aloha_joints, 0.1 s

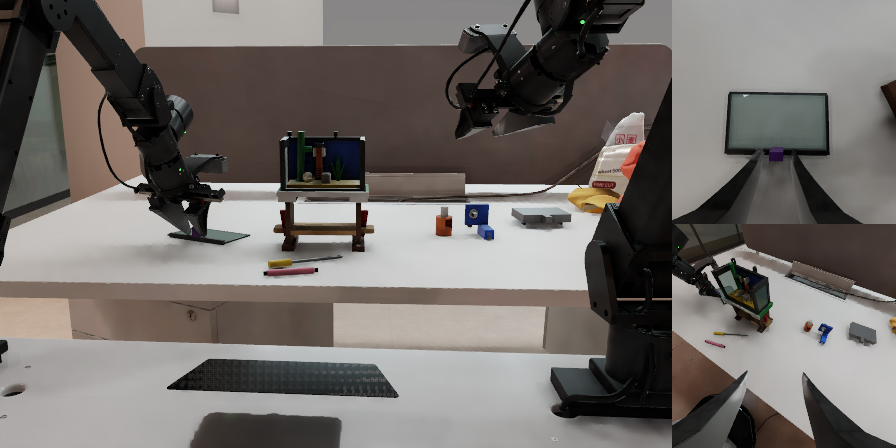R joints 5 61 47 -23 -21 -15, 324 -211 202, 70 42 -57, 52 -86 0, 59. L joints -4 120 84 -26 7 16, 489 229 22, 42 -19 -89, -40 -92 0, 31. Camera -474 -85 264, 97 8 -23, 8 -100 0
[-0.072, 2.089, 1.469, -0.457, 0.122, 0.278, 0.35, 0.091, 1.057, 0.828, -0.395, -0.370, -0.270, 0.68]

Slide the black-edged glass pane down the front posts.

[-0.072, 2.095, 1.478, -0.458, 0.121, 0.277, 0.00, 0.091, 1.057, 0.828, -0.395, -0.370, -0.270, 0.69]
